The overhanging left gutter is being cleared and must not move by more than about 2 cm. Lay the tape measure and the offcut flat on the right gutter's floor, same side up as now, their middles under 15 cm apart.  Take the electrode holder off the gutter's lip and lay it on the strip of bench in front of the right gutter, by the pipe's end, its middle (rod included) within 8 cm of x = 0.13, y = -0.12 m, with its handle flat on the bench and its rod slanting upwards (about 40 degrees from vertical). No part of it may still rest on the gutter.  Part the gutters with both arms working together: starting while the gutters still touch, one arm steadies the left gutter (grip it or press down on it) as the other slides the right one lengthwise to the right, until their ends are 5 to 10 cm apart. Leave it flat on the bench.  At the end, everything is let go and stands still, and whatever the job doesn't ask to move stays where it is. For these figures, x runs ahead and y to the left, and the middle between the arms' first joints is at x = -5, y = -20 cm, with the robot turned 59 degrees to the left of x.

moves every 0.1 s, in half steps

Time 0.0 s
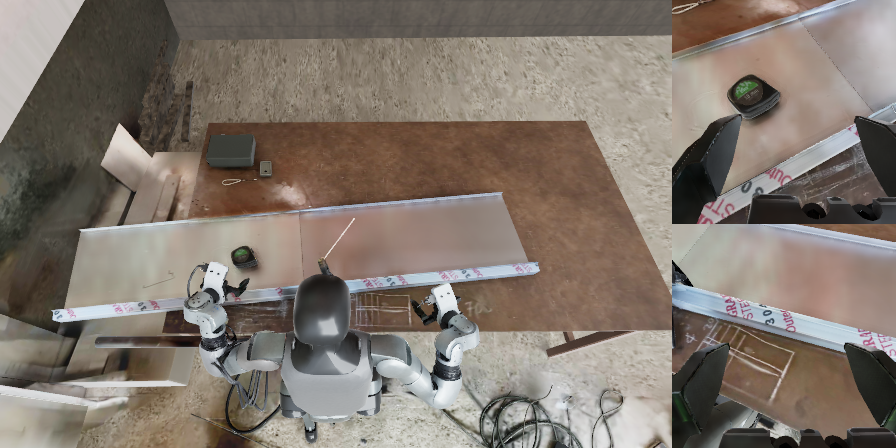C560 R564741332470561573594505534082e564739268 L430743350533557575592498461082e423744288

R498504502e500500500
R494514503498498502500e496502500
R483530508494494501500e494506499
R471546511492490503500e492508497
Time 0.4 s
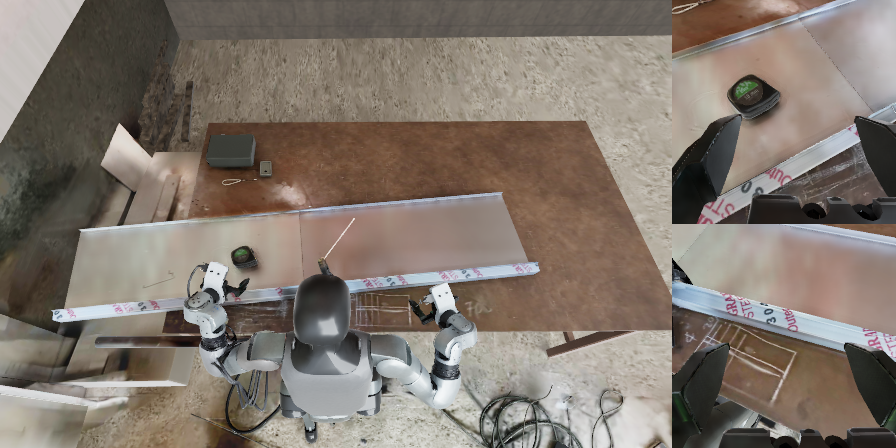C560 R562744333469562572593506535082e564740268 L430743350533557575592498461082e423744288

R458558513489488505500e488512497
R442568513489486507500e485514494
R428572512489484509500e481516494
R412574510491482511500e477516491
